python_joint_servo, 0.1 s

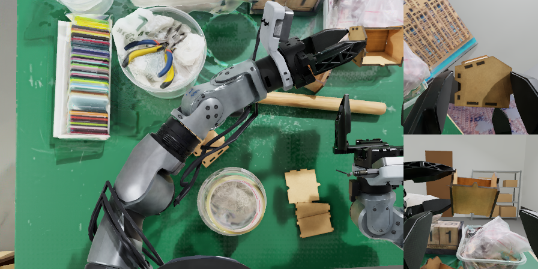R joints -68 -94 105 -18 38 -71 -67, 302 -236 165, 93 4 37, 4 -100 1, 79. L joints -96 4 -48 56 -112 20 -19, 382 -194 190, 34 -92 19, -61 -7 79, 54. Camera 162 12 742, 16 0 -99, -2 -100 0
right.servo_j([-1.182, -1.638, 1.841, -0.311, 0.662, -1.241, -1.162])
right.gripper.move(0.079)
left.servo_j([-1.670, 0.068, -0.831, 0.973, -1.955, 0.349, -0.338])
left.gripper.move(0.054)

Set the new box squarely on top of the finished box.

right.servo_j([-1.248, -1.609, 1.821, -0.311, 0.753, -1.187, -1.134])
right.gripper.move(0.080)
left.servo_j([-1.643, 0.047, -0.725, 0.899, -1.962, 0.332, -0.252])
left.gripper.move(0.039)
